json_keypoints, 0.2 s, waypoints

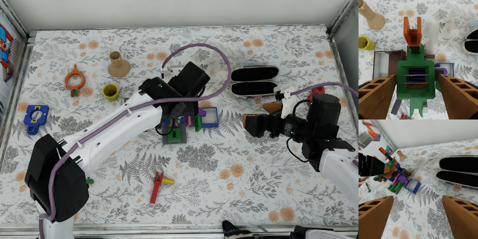R 350 -216 132, 61 64 -46, 51 -77 -39, 90. L 384 16 132, 50 2 -87, 4 -100 0, 75. Camera 5 -2 845, 42 0 -91, -1 -100 -1
{"right": {"points": [276.9, -293.2, 187.5, 321.8, -174.0, 153.1, 377.9, -257.8, 110.4]}, "left": {"points": [324.0, 13.4, 235.5, 386.0, -31.3, 131.5, 382.1, 63.3, 131.6]}}

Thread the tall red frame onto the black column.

{"right": {"points": [280.7, -322.1, 190.0, 336.3, -211.9, 143.1, 382.3, -305.4, 107.4]}, "left": {"points": [321.5, 13.6, 239.6, 383.0, -29.9, 135.0, 379.0, 64.2, 135.9]}}
